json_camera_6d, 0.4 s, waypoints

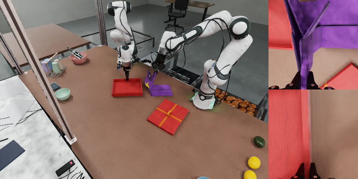R -70 -107 1550, 2 76 65, -3 -65 76, 9. L 187 -145 1304, -25 86 44, 97 20 15, 12. Camera 972, 0 -76 -64
{"right": {"position": [-0.070, -0.107, 1.550], "rotation": [-0.999, 0.037, -0.013, -0.034, -0.651, 0.759], "gripper": 0.009}, "left": {"position": [0.187, -0.145, 1.304], "rotation": [-0.036, -0.464, 0.885, 0.969, 0.202, 0.145], "gripper": 0.012}}

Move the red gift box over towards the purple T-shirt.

{"right": {"position": [-0.067, -0.086, 1.550], "rotation": [-1.000, 0.024, -0.017, -0.028, -0.646, 0.763], "gripper": 0.000}, "left": {"position": [0.186, -0.145, 1.305], "rotation": [-0.035, -0.465, 0.885, 0.969, 0.200, 0.143], "gripper": 0.000}}
